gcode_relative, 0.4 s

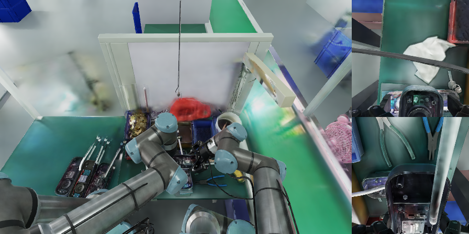R 320 -54 150, -1 53 -84, -100 0 0, 74. L 315 45 173, 0 -1 -100, 100 7 0, 88. Camera -64 24 980, 63 -1 -78, -2 -100 0

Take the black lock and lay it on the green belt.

T1 G91 G1 X0.6 Y-118.1 Z0.0 A-0.6 B-0.4 C0.0 S50.2
T2 G91 G1 X-24.5 Y106.7 Z1.6 A-0.1 B-0.1 C18.2 S87.3
